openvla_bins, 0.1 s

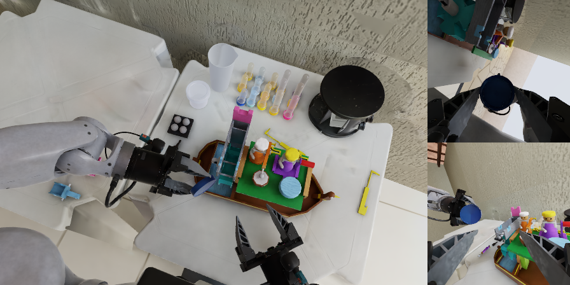R 87 156 635, -38 -85 36, 90 -24 37, 74. L -27 92 625, 91 34 23, 39 -61 -69, 59. Camera 897, 0 -39 -92

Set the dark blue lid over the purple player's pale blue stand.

129 128 128 128 128 129 227 139 130 133 127 134 129 57
